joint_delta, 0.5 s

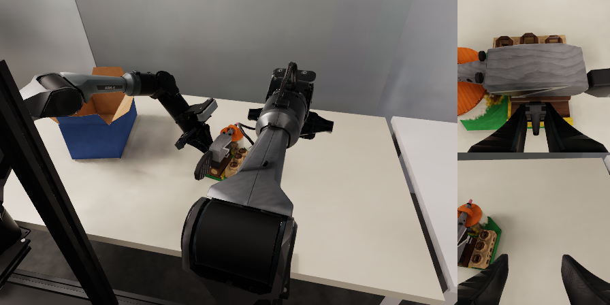R joints -5 53 -44 2 44 -2, 257 -318 236, 69 -7 -72, -9 -100 1, 54. L joints -28 135 -109 -44 61 88, 353 -108 65, -14 -61 -78, -97 23 -1, 17. Camera -316 -294 630, 75 15 -64, 20 -98 1

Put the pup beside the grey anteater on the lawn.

R500500500500500500499 L495507506497484503485
